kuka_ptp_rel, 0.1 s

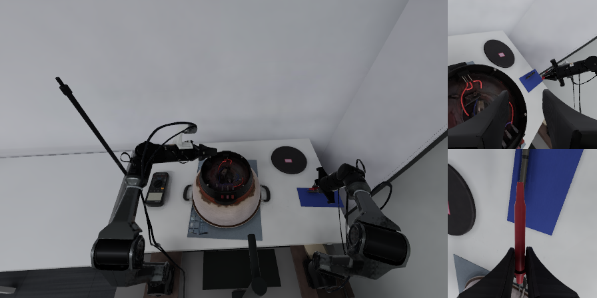R joints -19 82 -53 14 52 56, 289 -350 130, 31 9 -95, -94 -10 -32, 9. L joints -3 83 -81 -66 69 33, 326 91 359, 34 -85 -39, -59 -52 62, 34. Camera -122 44 891, 65 0 -76, -3 -100 -2

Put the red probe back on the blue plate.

R: PTP_REL {A1 0.21, A2 3.12, A3 -0.70, A4 -1.90, A5 -0.19, A6 3.83}
R: GRIP(0.0)
L: GRIP(34.2)
